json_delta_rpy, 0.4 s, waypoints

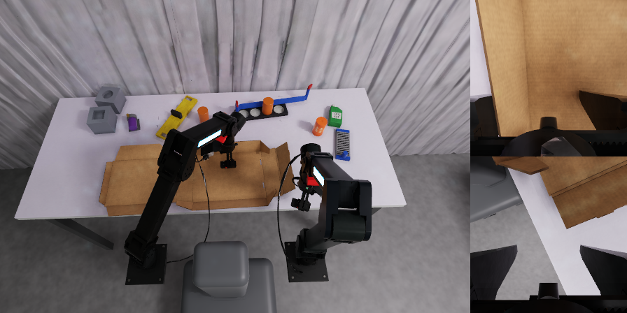R 212 -268 87, 2 -1 -100, 94 -35 2, 82. L 409 -7 16, 2 0 -100, -100 -4 -2, 84. Camera -159 -43 1004, 50 1 -87, -1 -100 -2

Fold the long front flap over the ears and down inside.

{"right": {"position": {"x": 0.2, "y": 19.2, "z": -30.9}, "rotation": {"roll": 0.0, "pitch": -0.1, "yaw": -0.2}, "grip": 0.98}, "left": {"position": {"x": -6.2, "y": -0.6, "z": -11.3}, "rotation": {"roll": 0.4, "pitch": 1.3, "yaw": 0.0}, "grip": 0.86}}
